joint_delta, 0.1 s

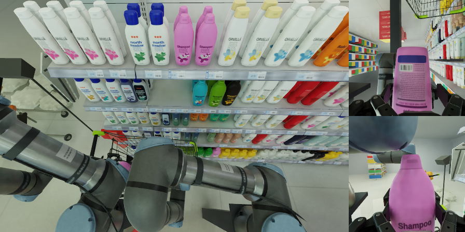R joints -6 -160 -122 100 88 0, 198 267 18, 13 99 -3, 99 -13 0, 78. L joints -22 -126 -138 -88 76 -3, 203 281 -18, -13 -98 -15, 99 -14 0, 87. Camera 68 2 755, 52 4 -85, 4 -100 -2

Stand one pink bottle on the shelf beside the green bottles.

R500500500500500500460 L523503567431522505501
